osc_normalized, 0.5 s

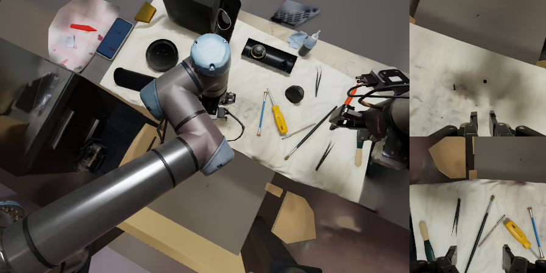R 494 -400 495, 0 0 -100, 31 95 0, 64. L 568 -58 346, -1 0 -100, 1 100 0, 18. Camera 380 -100 1000, 11 9 -99, 13 -99 -7

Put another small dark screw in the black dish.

[0.000, 0.000, 0.000, 0.000, 0.000, 0.000, -0.45, -0.071, -0.088, -0.195, 0.002, -0.002, 0.050, 0.60]
